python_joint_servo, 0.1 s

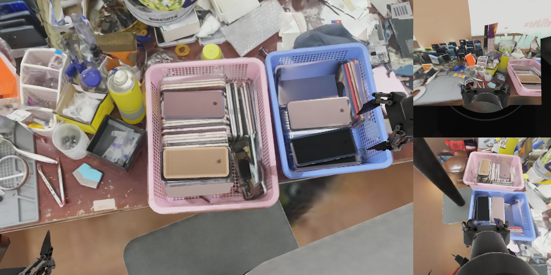R joints 44 -22 -94 112 14 -7 -70, 259 -389 156, 8 40 -91, 98 -17 1, 79. L joints 118 -69 -72 -137 -24 32 32, 293 322 231, 78 -24 -57, -29 -96 0, 89. Camera 126 25 1090, 25 -10 -96, -36 -93 0
right.servo_j([0.773, -0.389, -1.640, 1.947, 0.244, -0.128, -1.216])
right.gripper.move(0.079)
left.servo_j([2.051, -1.205, -1.259, -2.390, -0.415, 0.564, 0.567])
left.gripper.move(0.089)

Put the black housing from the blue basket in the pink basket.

right.servo_j([0.772, -0.378, -1.654, 1.963, 0.247, -0.151, -1.192])
right.gripper.move(0.080)
